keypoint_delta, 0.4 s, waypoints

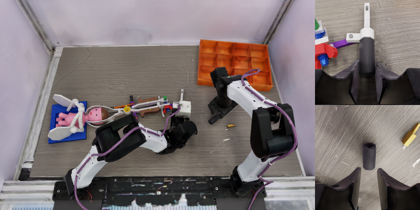R 239 903 462, 19 97 16, 62 0 -78, 28. L 86 940 485, 12 27 96, 99 1 -13, 24. Camera 962, -1 87 49, 100 2 0

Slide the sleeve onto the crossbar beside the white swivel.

R466521551556503430557461427 L500500500496500501504500499
